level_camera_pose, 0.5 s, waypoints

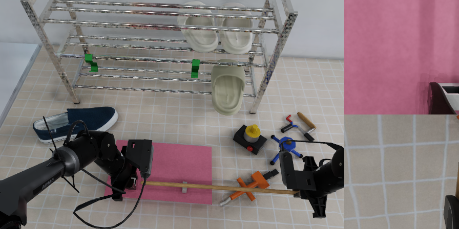R 333 686 236, -8 99 11, 7 -11 99, 9. L -110 706 272, 23 97 -2, -8 0 -100, 22. Camera 764, 0 81 58, 100 0 0
R583672309492599511507489599009 L473677318523597498492500400022

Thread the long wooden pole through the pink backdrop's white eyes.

R583671309492599511507489599000 L462677319523597499493501400000
